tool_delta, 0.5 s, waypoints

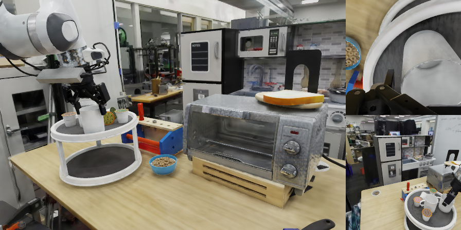R -277 195 731, 6 98 20, -96 0 28, 89. Camera 433, -2 28 96, 100 5 0

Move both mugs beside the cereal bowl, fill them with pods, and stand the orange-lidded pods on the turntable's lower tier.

R501501498500500500500
